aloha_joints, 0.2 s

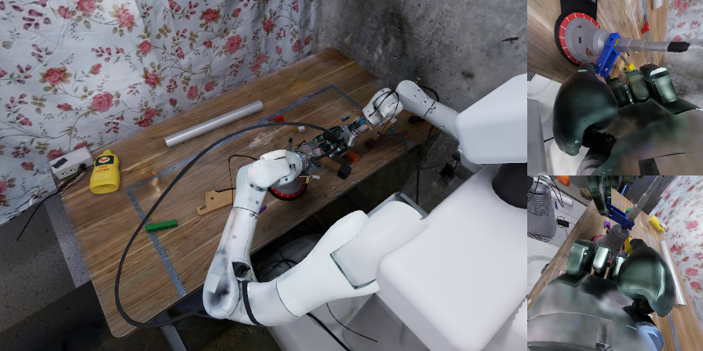R joints -54 -45 -6 -106 123 -65 -43, 450 -92 140, 46 89 -4, 3 3 100, 15, tips 44 -144 240, 43 -169 240, 37 -138 147, 59 -137 142, 72 -143 123. L joints 37 50 34 -129 72 -52 -23, 385 0 143, 49 -1 -87, 9 -99 6, 21, tips -31 156 229, -31 189 229, -9 153 138, 12 156 132, 27 165 118. Camera -57 482 1002, 47 -35 -81, -59 -80 0
[0.643, 0.872, 0.591, -2.260, 1.264, -0.906, -0.410, 0.22, -0.031, 0.156, 0.229, -0.031, 0.189, 0.229, -0.009, 0.153, 0.138, 0.012, 0.156, 0.132, 0.027, 0.165, 0.118, -0.949, -0.785, -0.110, -1.849, 2.142, -1.136, -0.751, 0.16, 0.044, -0.144, 0.240, 0.043, -0.169, 0.240, 0.037, -0.138, 0.147, 0.059, -0.137, 0.142, 0.072, -0.143, 0.123]

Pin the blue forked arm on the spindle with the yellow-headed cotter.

[0.651, 0.873, 0.590, -2.260, 1.272, -0.903, -0.400, 0.00, -0.031, 0.156, 0.229, -0.030, 0.189, 0.229, -0.009, 0.153, 0.138, 0.012, 0.156, 0.132, 0.027, 0.165, 0.118, -0.949, -0.785, -0.110, -1.849, 2.142, -1.136, -0.751, 0.00, 0.044, -0.144, 0.241, 0.043, -0.169, 0.240, 0.037, -0.138, 0.147, 0.059, -0.137, 0.142, 0.072, -0.143, 0.123]
